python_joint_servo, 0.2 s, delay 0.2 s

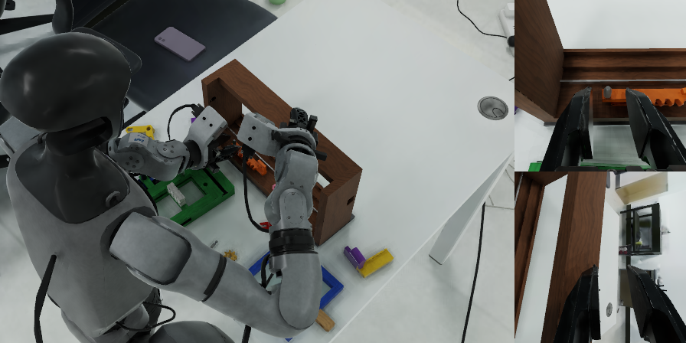R joints -37 -55 23 -27 -13 18 38, 348 -69 214, 68 59 -43, 50 6 87, 24. L joints -18 24 -34 -17 -41 32 46, 321 62 46, 87 -8 -48, -10 -100 0, 28. Camera -168 -475 1054, 40 38 -84, 69 -72 0
right.servo_j([-0.654, -0.951, 0.400, -0.471, -0.227, 0.316, 0.670])
right.gripper.move(0.024)
left.servo_j([-0.307, 0.421, -0.596, -0.289, -0.709, 0.560, 0.805])
left.gripper.move(0.028)

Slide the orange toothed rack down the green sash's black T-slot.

left.servo_j([-0.316, 0.421, -0.589, -0.261, -0.705, 0.544, 0.786])
left.gripper.move(0.025)
